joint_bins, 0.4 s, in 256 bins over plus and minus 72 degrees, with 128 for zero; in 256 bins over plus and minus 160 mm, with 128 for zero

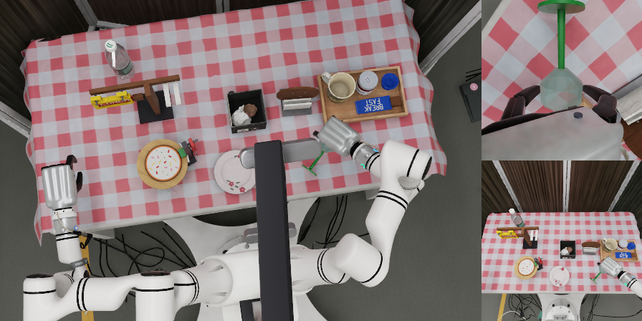R joints 57 -78 -42 -86 -72 79 -8, 347 -272 74, 4 -1 -100, 70 71 2, 57, tips 3 62 131, 4 138 138, -8 89 82, -26 88 79, -46 93 78. L joints -8 -67 -1 -88 81 88 5, 352 437 215, 52 -25 -81, 85 9 52, 27, tips -3 70 131, -1 120 138, 9 85 83, 27 86 78, 45 93 75. Camera 37 37 1814, 17 -2 -99, -14 -99 0

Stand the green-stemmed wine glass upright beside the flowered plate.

130 122 127 114 119 144 74 30 128 128 128 128 128 128 128 128 128 128 128 128 128 128 128 128 128 128 128 128 128 128 74 128 128 128 128 128 128 128 128 128 128 128 128 128 128 128
